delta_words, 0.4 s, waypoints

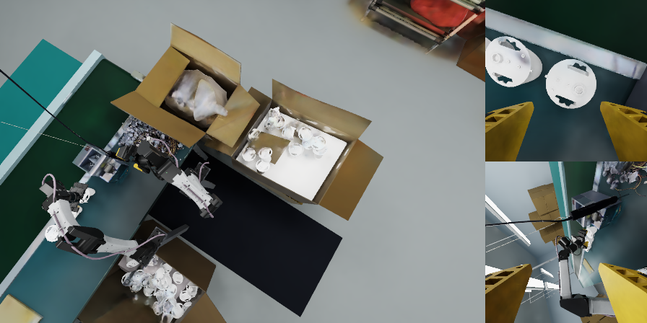R -504 918 152, -95 31 3, 28 90 -34, 93. L -888 1170 -10, -32 95 1, 22 6 97, 93. Camera 1267, 0 99 16, 100 0 0

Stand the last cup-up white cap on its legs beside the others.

R right 0 tipaway 0 open 1 L right 25 up 82 near 30 tipaway 4 tipleft 5 open 1
